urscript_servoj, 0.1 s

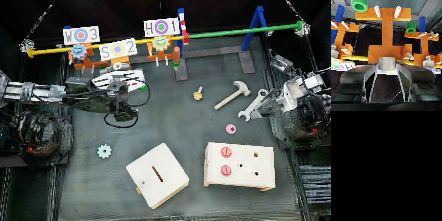R joints 5 -62 51 1 48 60, -29 -241 261, -8 77 -63, -56 49 67, 64. L joints -8 -4 9 48 96 72, 123 149 294, 76 5 -64, -14 99 -8, 26. Camera -309 23 1003, 37 -1 -93, -6 -100 -2
servoj([0.0849, -1.0843, 0.8988, 0.0150, 0.8444, 1.0394]) # right
rq_move(0) # right
servoj([-0.1479, -0.0683, 0.1520, 0.8441, 1.6818, 1.2561]) # left
rq_move(151) # left

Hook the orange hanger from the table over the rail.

servoj([-0.1535, -0.0706, 0.1709, 0.9734, 1.6753, 1.3469]) # left
rq_move(255) # left
